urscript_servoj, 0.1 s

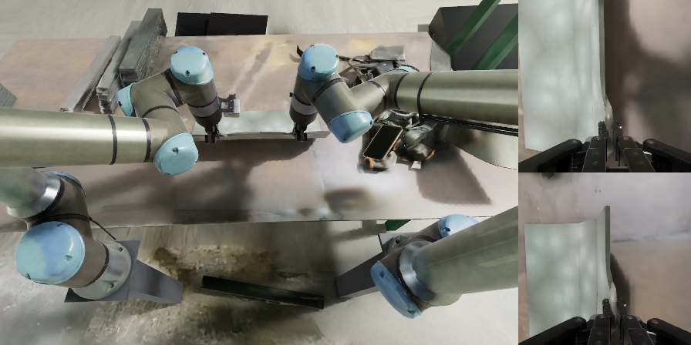R joints 118 -91 124 -137 -97 -61, 370 -126 141, 24 -1 -97, -97 1 -24, 10. L joints 27 -92 124 -129 -77 -152, 371 131 140, 24 0 -97, -97 0 -24, 9. Camera -139 6 745, 52 -1 -86, -3 -100 0
servoj([2.0633, -1.5800, 2.1707, -2.3882, -1.6935, -1.0705]) # right
rq_move(227) # right
servoj([0.4634, -1.6103, 2.1665, -2.2486, -1.3491, -2.6490]) # left
rq_move(227) # left

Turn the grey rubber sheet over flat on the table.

servoj([2.1318, -1.5941, 2.3106, -2.5181, -1.7146, -1.0067]) # right
rq_move(255) # right
servoj([0.3459, -1.6368, 2.3000, -2.3326, -1.3300, -2.7681]) # left
rq_move(255) # left
